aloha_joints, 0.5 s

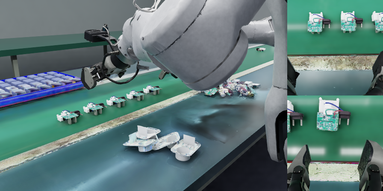R joints -47 -64 37 -87 -49 45 53, 534 -141 88, 60 0 -80, 0 -100 -1, 77. L joints 74 -47 -58 -112 50 37 -39, 483 249 154, 79 -1 -62, -1 -100 0, 119. Camera -154 734 355, 65 -69 -31, -73 -69 0
[1.300, -0.819, -1.010, -1.961, 0.869, 0.649, -0.675, 0.99, -0.821, -1.111, 0.645, -1.523, -0.857, 0.783, 0.931, 0.64]

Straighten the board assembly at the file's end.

[1.300, -0.819, -1.010, -1.961, 0.869, 0.649, -0.675, 1.00, -1.097, -0.851, 0.854, -1.882, -0.895, 0.750, 0.832, 0.87]
